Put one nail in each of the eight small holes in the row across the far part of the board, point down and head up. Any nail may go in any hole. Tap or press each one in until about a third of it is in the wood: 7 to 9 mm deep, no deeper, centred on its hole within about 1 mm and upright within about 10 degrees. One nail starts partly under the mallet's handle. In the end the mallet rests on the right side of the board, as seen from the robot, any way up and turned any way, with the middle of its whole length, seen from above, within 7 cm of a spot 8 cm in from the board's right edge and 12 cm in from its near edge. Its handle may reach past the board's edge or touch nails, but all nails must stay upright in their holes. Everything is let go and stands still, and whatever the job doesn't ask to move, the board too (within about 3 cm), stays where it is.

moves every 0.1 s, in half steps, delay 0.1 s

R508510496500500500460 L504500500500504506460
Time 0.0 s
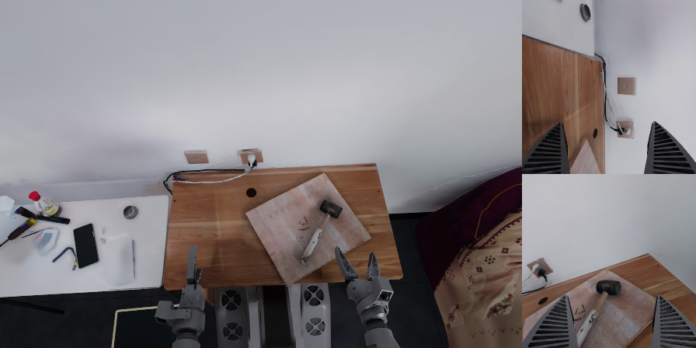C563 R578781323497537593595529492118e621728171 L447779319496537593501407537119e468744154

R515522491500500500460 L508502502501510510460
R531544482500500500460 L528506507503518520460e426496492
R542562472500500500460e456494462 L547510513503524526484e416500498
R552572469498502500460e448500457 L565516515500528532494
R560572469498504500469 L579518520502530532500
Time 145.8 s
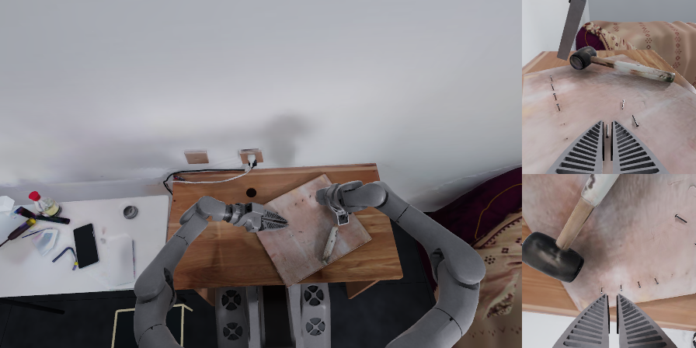C563 R557804384488590543403499474011e621723290 L526820360586551501501501400010e425736289

hold
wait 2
L502498500
L500492500
L500492500500502500500
L498494504
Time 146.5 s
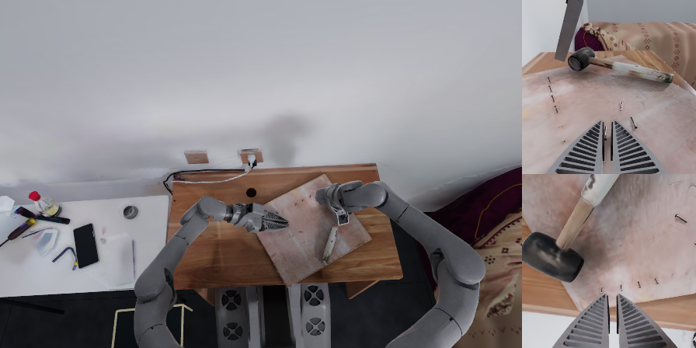C563 R557804384488590543403499474011e621723290 L527820359586551500500501400010e425737289

L502498506
L504502504
L502504504
L502504502e508492508
Le506490508
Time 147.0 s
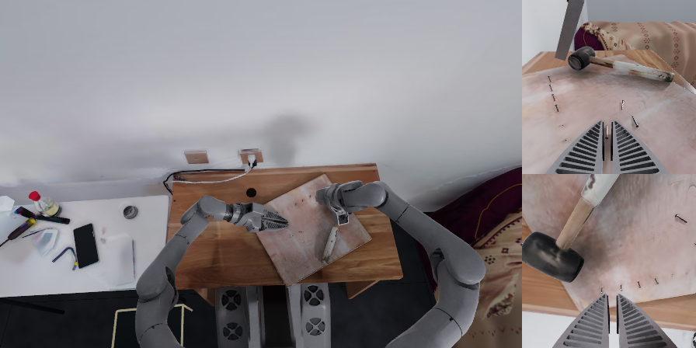C563 R557804384488590543403499474011e621723290 L527820360586551500499501400010e426737290

L496500504
L500500500500500500500
L500500500
hold
hold
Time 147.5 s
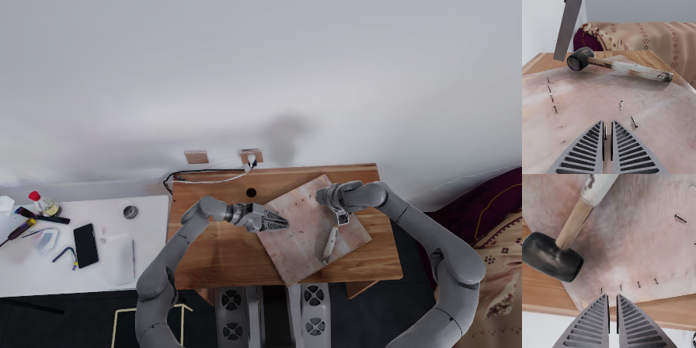C563 R557804384488590543403499474011e621723290 L527820359586551500499502400010e426736290

hold
hold
L500498500500500500489
L500498500500500500489
hold
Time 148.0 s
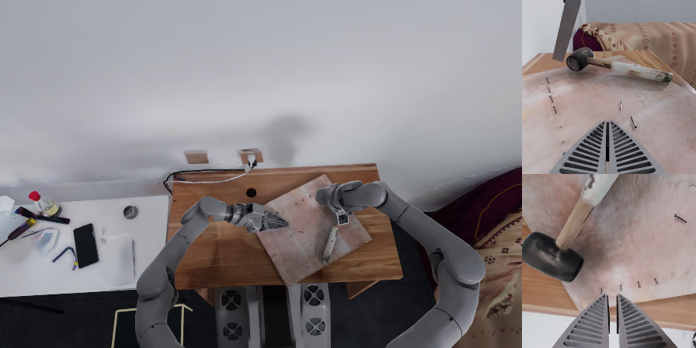C563 R557804384488590543403499474011e621723290 L528820359586551500498502400000e426736290

hold
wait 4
L500486504
L500472504
L500462508514512507500
L501462512523524511500
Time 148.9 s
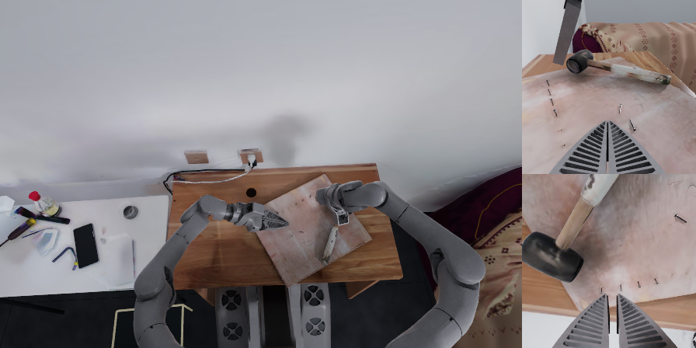C563 R557804384488590543403499474011e621723290 L527818359586552499497503400000e426734291

L503462512533536516500
L507462514537542518500
L509464517539544518500
L511468519541546518500
L511472517541546520500e566438538
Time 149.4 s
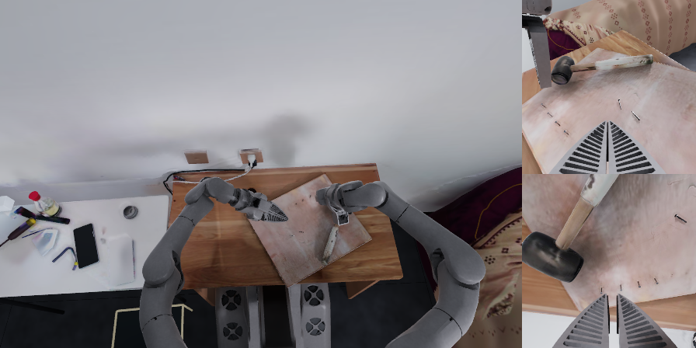C563 R557804384488590543403499474011e621723290 L526812362576565491468525409000e432726297

L511474515541546520500e564438531
L509470522543546518500
L511476519541546518500
L511484515541546520500
L511486515541546520500
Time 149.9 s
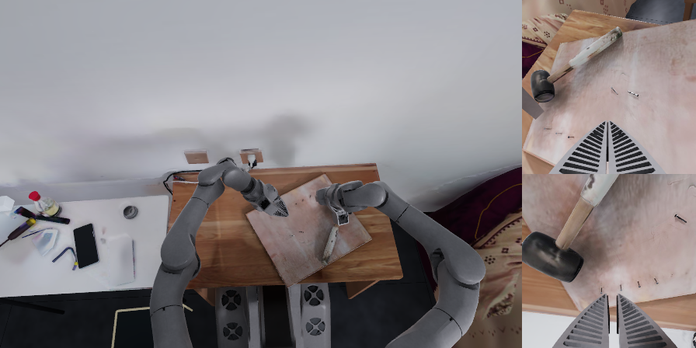C563 R557804384488590543403499474011e621723290 L526809366555583491428543446000e448712305

L509486513539546520500e530448506
L509488511539546520500e518450503
L509484515541546520500
L507488512539546520500
L503496512537546520500
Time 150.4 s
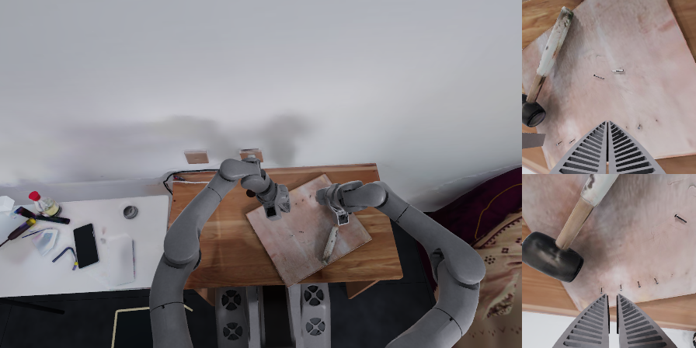C563 R557804384488590543403499474011e621723290 L527809371537593505407537495000e452702306

L504500508537546520500
L504504506537544520500
L503506510537542520500
L501508510533538518500
L502510508531534516500
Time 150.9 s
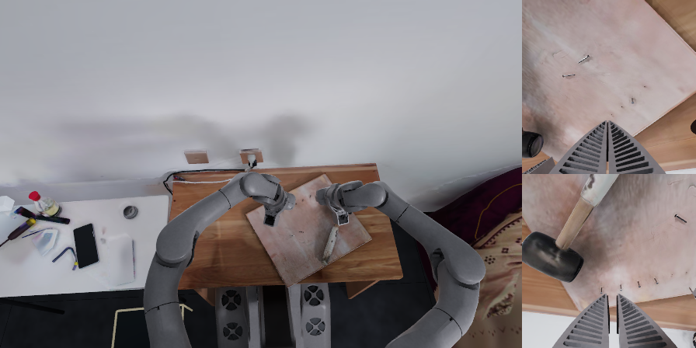C563 R557804384488590543403499474011e621723290 L527810375525594525410513541000e449697305

L500514506525528513500
L502516502519522511500
L500522502510512507500
L500528500
L498522500
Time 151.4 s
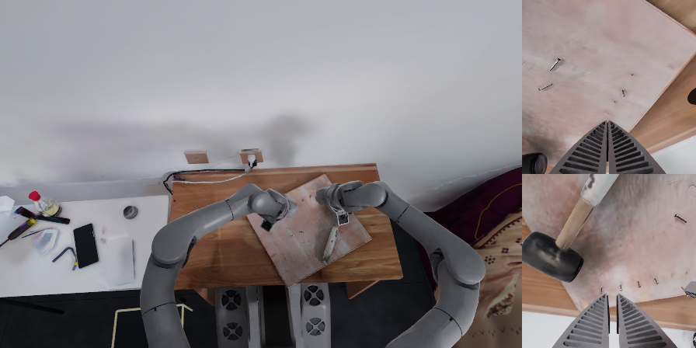C563 R557804384488590543403499474011e621723290 L527814377523590537419497558000e447698305

L500510498
L500504498
Le496510500
hold
L494508496
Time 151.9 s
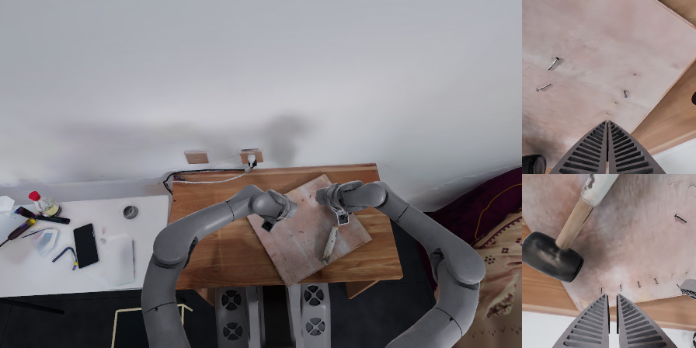C563 R557804384488590543403499474011e621723290 L528815377523590537419497558000e447700305

L494502500
hold
hold
hold
hold
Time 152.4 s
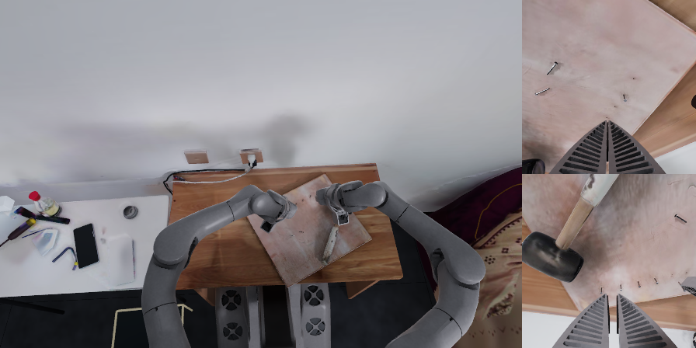C563 R557804384488590543403499474011e621723290 L527816377522590536419497558000e447700305

hold
hold
L502510502
L502516502
L506516496
L506514496
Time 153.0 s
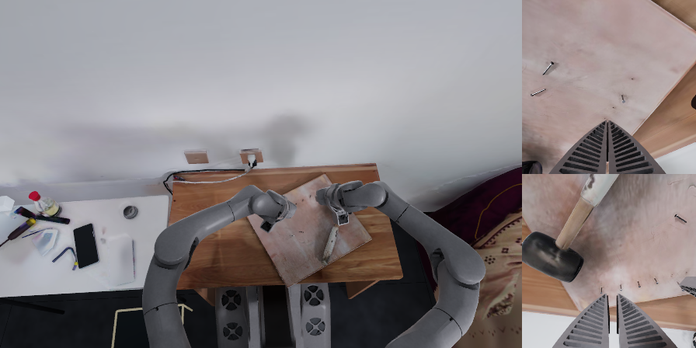C563 R557804384488590543403499474011e621723290 L526817377522590537419496558000e447701305

L506512500
L506508500
L506508500
L506508500
L504508500
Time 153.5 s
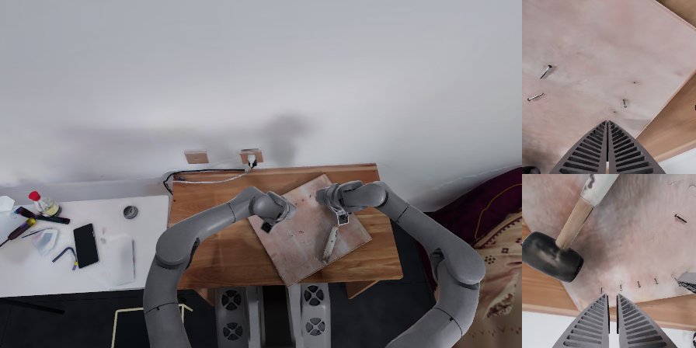C563 R557804384488590543403499474011e621723290 L526820377522591536419496558000e448702305

L506508500
L506508500
L506508498
L504508496
L502506494
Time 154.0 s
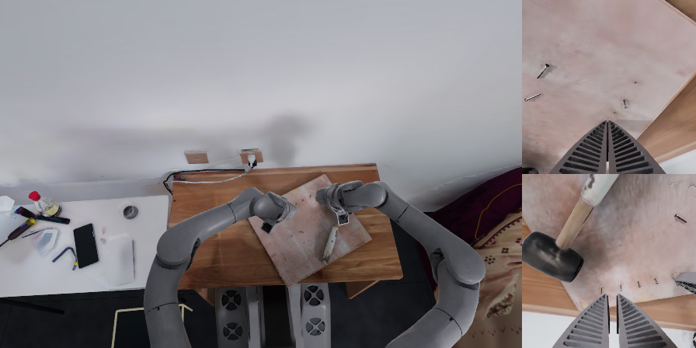C563 R557804384488590543403499474011e621723290 L527821378522590537419496558000e448703305

L502506494
L502506494
L502506494
L502506496
L502506496
L502506494
L502506494
L502506494
L502500494
L502494494
L500492494
L500494492
L502500494
L504502496
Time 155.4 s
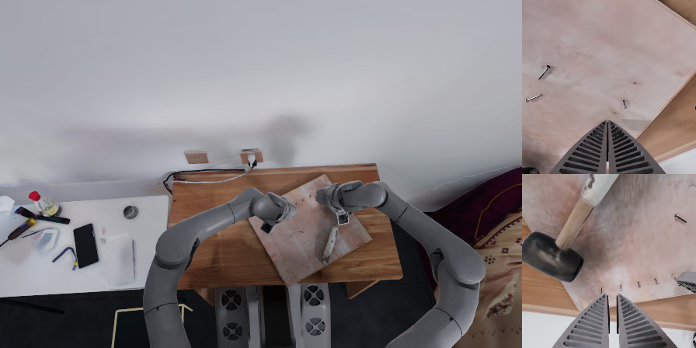C563 R557804384488590543403499474011e621723290 L526820377522590537419496558000e448703305

L504504496
L504508496
L504508496
L504508498
L504508498
L502506498
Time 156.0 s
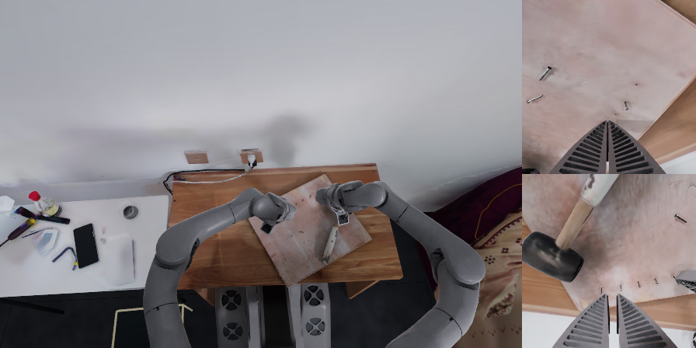C563 R557804384488590543403499474011e621723290 L527821377522590536419497558000e448703305

L500504498
L500504498
L500504498
hold
hold
hold
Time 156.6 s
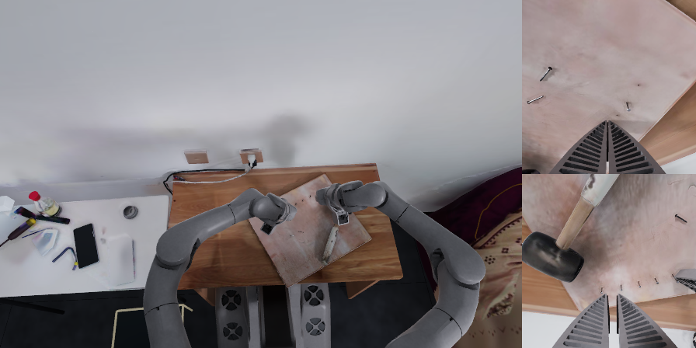C563 R557804384488590543403499474011e621723290 L527821377522590536419497558000e448703305

hold
L502498502500500498514
L502498502500500498512
L506490506500500500509
L509484511
L510484509
L512488505
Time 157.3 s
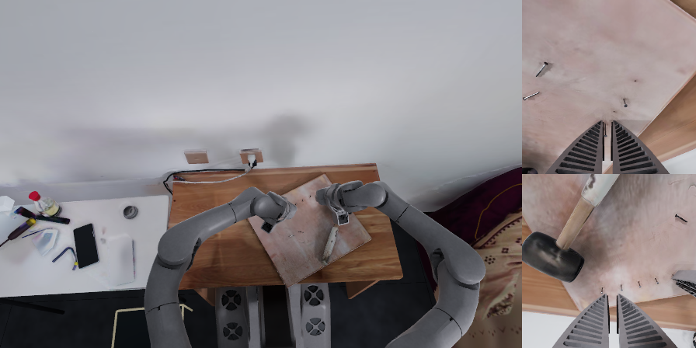C563 R557804384488590543403499474011e621723290 L527821378522590537419496558010e449703305

L510490501
L508492498
L508494496
L508494496
L506494496
L506494496
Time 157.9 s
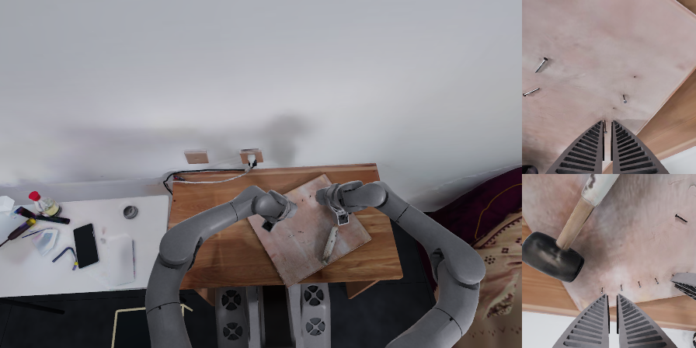C563 R557804384488590543403499474011e621723290 L527820379522590537419496558010e450702305

L504496498
L504496498
L502498500
hold
hold
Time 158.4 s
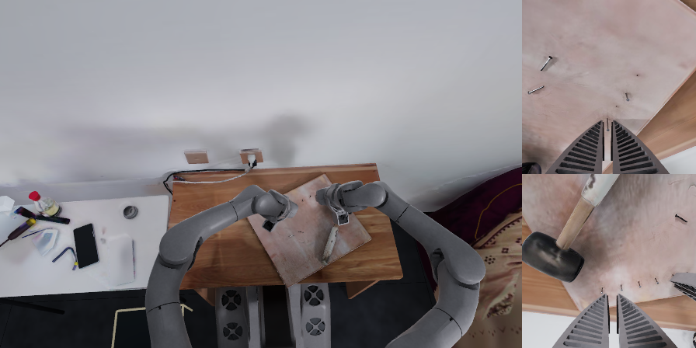C563 R557804384488590543403499474011e621723290 L528819379522590536419497558010e450702305

hold
L500500500500500500489
L500500500500500500489
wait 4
L498504500
L498510498
L498512498
L498514496
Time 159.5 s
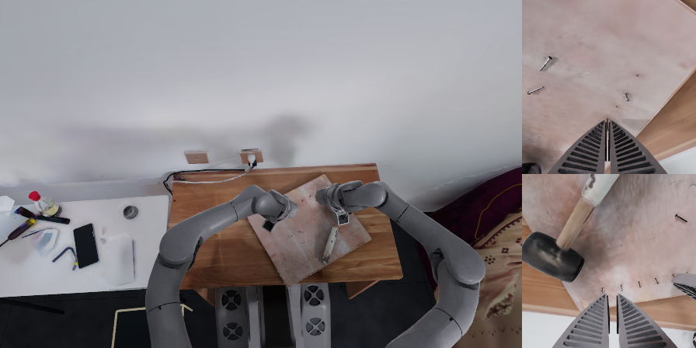C563 R557804384488590543403499474011e621723290 L528820379522590536419497558003e450702305

L496514496
L496516494
L496516494
L496516494
L498508500
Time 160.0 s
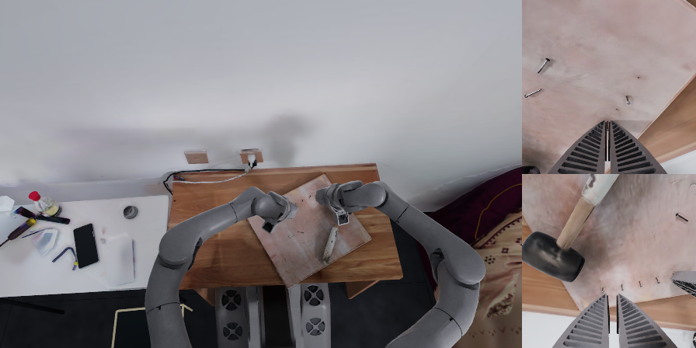C563 R557804384488590543403499474011e621723290 L528821378523590537419497558003e449703305

L502500504
hold
hold
hold
hold
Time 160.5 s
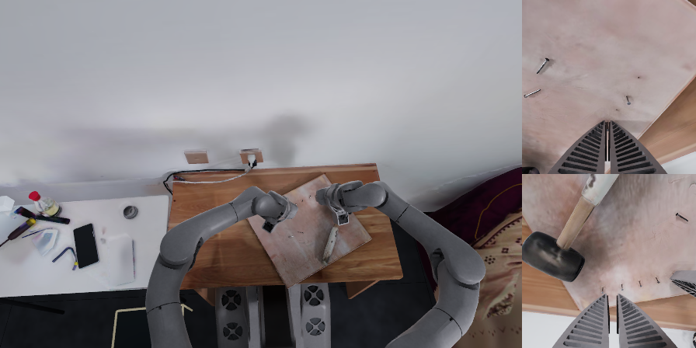C563 R557804384488590543403499474011e621723290 L528821378522590536419497558003e450703305

L500500502500500500514
L500498502500500500509
L498484500500500500507
L498472496
L498464492499486490500
L497464488497472478500
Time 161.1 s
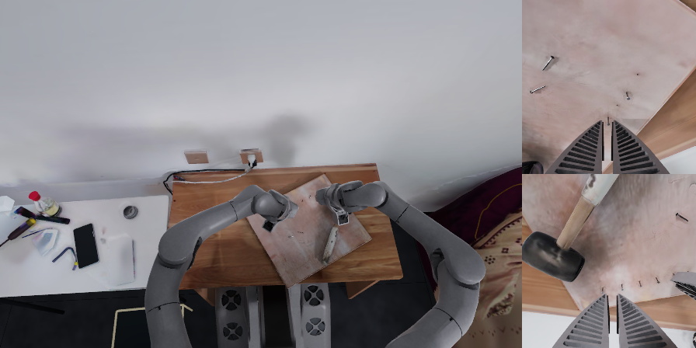C563 R557804384488590543403499474011e621723290 L529818377523590536418498557011e448702305

L495474484494460470500
L491482480490452463500
L491490478486452461500
L489496475484452461500
L489500473482454461500
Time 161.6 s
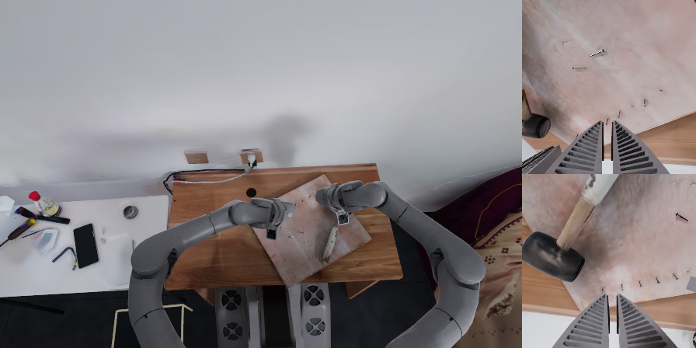C563 R557804384488590543403499474011e621723290 L530810373534585539407524529011e431708300

L489504473478454461500
L489506473476456461500
L491506474474456461500e450554453
L491510474472458460500e456552452
L492520470468460460500
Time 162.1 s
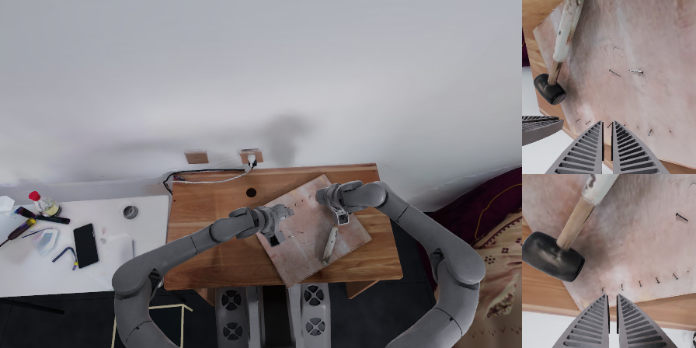C563 R557804384488590543403499474011e621723290 L530808366550577540422560482011e416720289

L489518471466462462500
L489516473464464462500
L491516476462464464500
L491520476462466466500
L493520476460468466500
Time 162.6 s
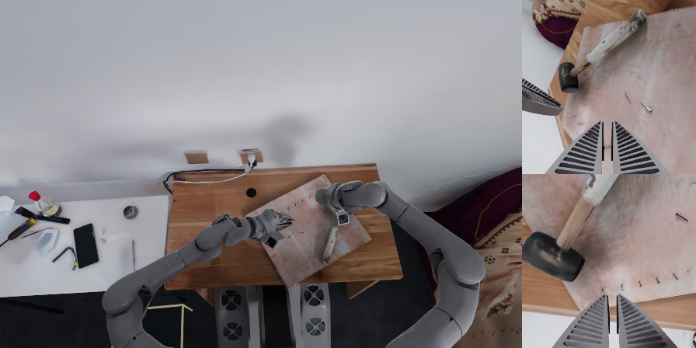C563 R557804384488590543403499474011e621723290 L531809359564569535457569442011e408728280

L491522476456470468500
L489524479454470470500
L491524480454472470500
L493526480451474471500
L495528482449476473500
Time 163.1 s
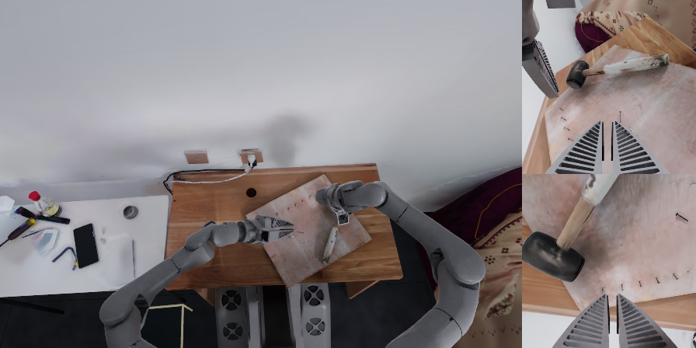C563 R557804384488590543403499474011e621723290 L531811353576560527494546412011e406734274

L497526484453478478500e509534486
L499526484457482480500e511534489
L501532480461488484500
L501526488469490488500
L502518496478492493500
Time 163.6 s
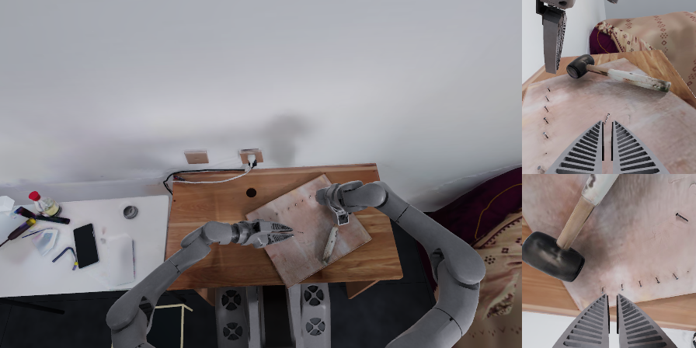C563 R557804384488590543403499474011e621723290 L531815350583553518515510402011e408740272

L502520494486494495500
L500512496492498498500
L498508498
hold
hold
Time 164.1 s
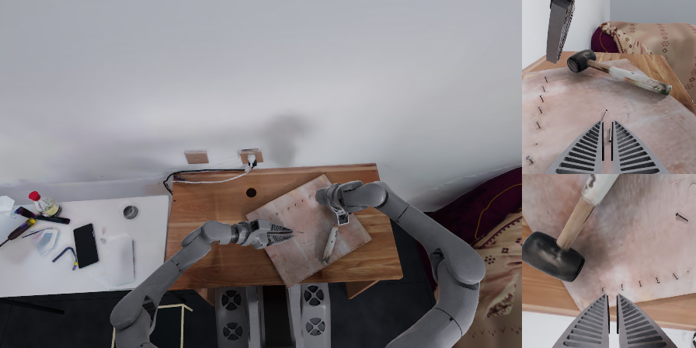C563 R557804384488590543403499474011e621723290 L531818349584552516518502402011e409742272

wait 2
L502504494
L502510492500498500500
L502514492
L498514494
L498512496
L498512498
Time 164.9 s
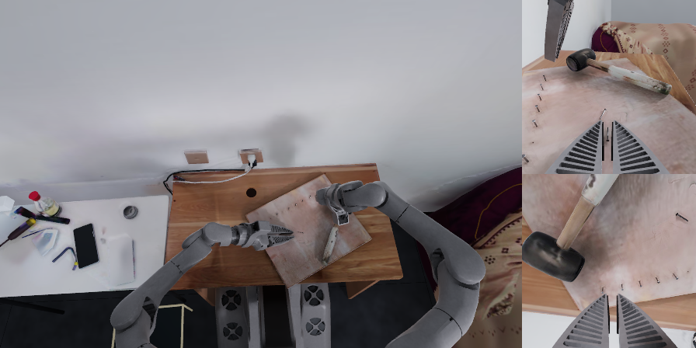C563 R557804384488590543403499474011e621723290 L532819349584551517519501402011e409743272

L500510498
L500508498
L500506498
L498506498
L498506496
L498506498
L500504498
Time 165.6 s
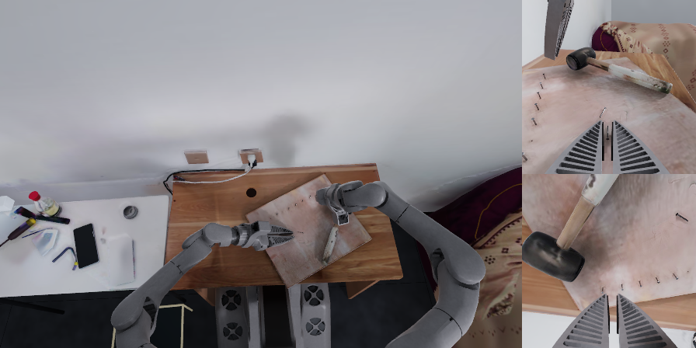C563 R557804384488590543403499474011e621723290 L532820349584551517519501402011e410743272

hold
hold
L498504500
L498504500
L498504500
L498504500
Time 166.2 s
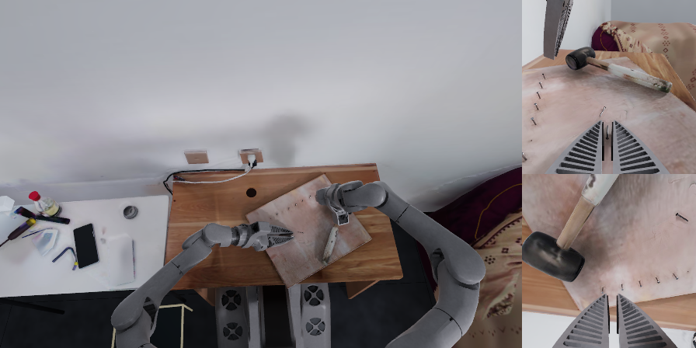C563 R557804384488590543403499474011e621723290 L532820348584551517519501402011e410743272

L498504500
L498504500
L498504500
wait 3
L498504500500500500488
L498504500500500500488
hold
hold
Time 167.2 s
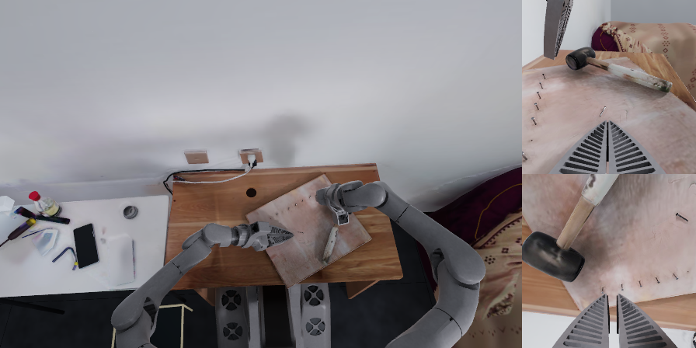C563 R557804384488590543403499474011e621723290 L532820349584551517518502402000e410743272

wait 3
L498504498
hold
hold
L498488500
L496474502500502502500
L492464508510512509500
L491458514521524515500
L487460517529534522500
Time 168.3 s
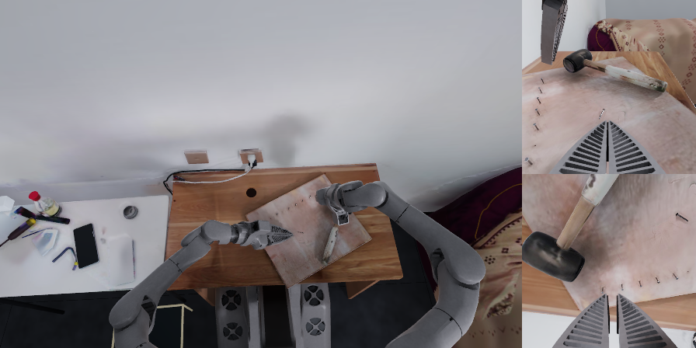C563 R557804384488590543403499474011e621723290 L531818348583553515515504401000e409741272

L489456521535540524500
L489458525537542524500
L491460524537544524500
L491466524537544524500
L491468522537544524500
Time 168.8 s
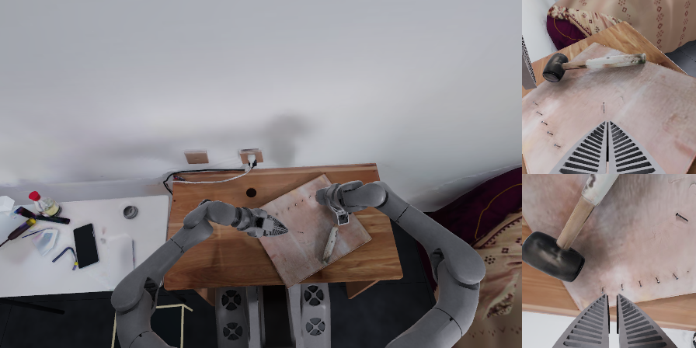C563 R557804384488590543403499474011e621723290 L525813351571571504472533410000e413730283

L489472519537544524500
L489474519537546524500
L489478519537546526500
L491480520537544526500
L491482518535544526500e522442529
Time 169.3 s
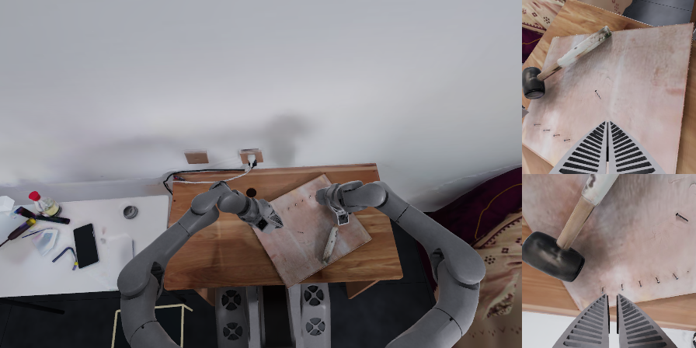C563 R557804384488590543403499474011e621723290 L520810356553585504432545442000e418721291

L489484515535546526500e521440525
L489476527539544524500
L491482520537544524500
L491492512535546526500
L491494514535546526500e513462511
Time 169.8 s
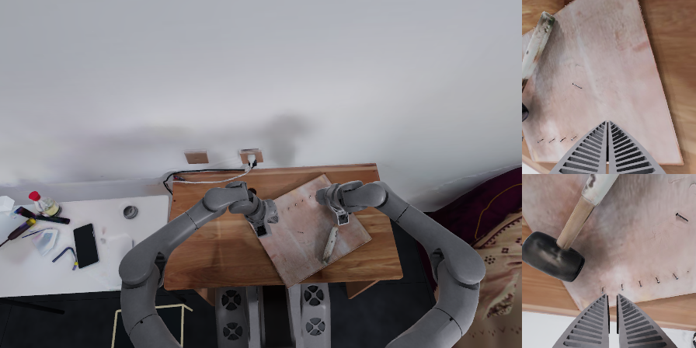C563 R557804384488590543403499474011e621723290 L514810361534593516408536487000e423712296

L491498512533546526500e510464509
L489492515535544526500
L493500510531540522500
L494506506527538519500
L492510504521530517500
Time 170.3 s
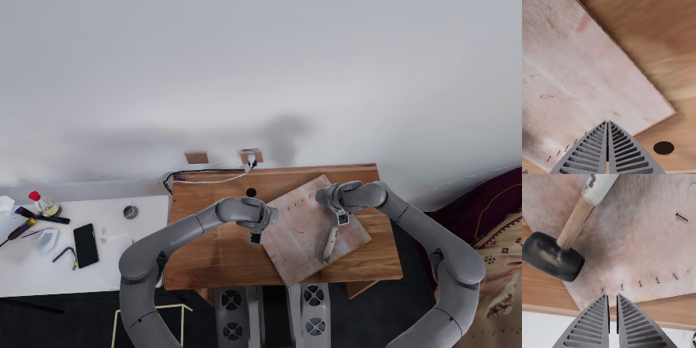C563 R557804384488590543403499474011e621723290 L510812365521592533405511530000e424707297

L494510502517524515500
L496518502510512507500
L496524498
L498518498
L500504500
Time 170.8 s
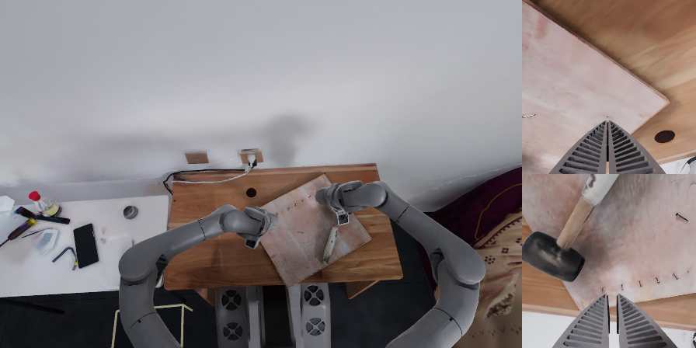C563 R557804384488590543403499474011e621723290 L508816366519590540410499543000e424709297

hold
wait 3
L504506500
L504512500
L502510500
L502510500
